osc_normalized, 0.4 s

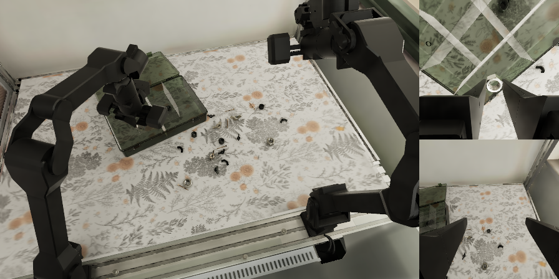R 353 -315 294, 76 -2 -65, -3 -100 -1, 86. L 368 111 85, 3 -1 -100, -50 -87 0, 20. Camera -119 7 716, 52 -12 -84, -23 -97 0

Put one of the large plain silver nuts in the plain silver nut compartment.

[0.000, 0.000, 0.000, 0.000, 0.000, 0.000, -1.00, 0.273, 0.243, -0.016, -0.036, -0.026, 0.780, 1.00]
